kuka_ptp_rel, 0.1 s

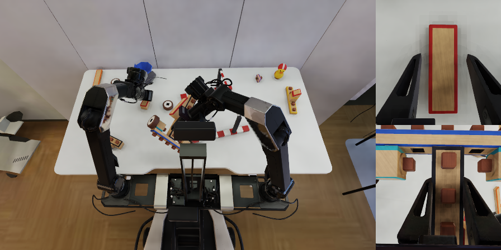R joints 50 117 -97 42 46 -113, 180 66 163, -32 72 -62, 25 70 68, 31. L joints -13 115 -70 14 1 -2, 424 242 40, 50 -9 -86, -17 -98 0, 48. Camera -173 1 859, 47 3 -88, 3 -100 -2

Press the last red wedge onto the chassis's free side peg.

R: GRIP(0.0)
L: PTP_REL {A1 -0.01, A2 0.46, A3 0.05, A4 -0.50, A5 0.00, A6 -0.02}
L: GRIP(49.0)
